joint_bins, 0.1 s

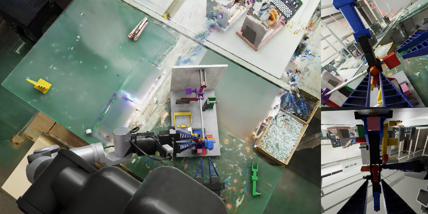R joints -4 -47 71 -96 -55 -57 57, 275 -76 147, 83 56 2, -56 83 0, 28. L joints 3 33 -37 -101 157 23 -95, 317 -11 154, 56 -83 0, -69 -47 -54, 20. Camera 118 25 1130, 24 15 -96, 53 -85 0

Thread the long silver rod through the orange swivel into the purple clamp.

128 128 128 128 128 128 128 72 128 128 128 128 128 128 128 33
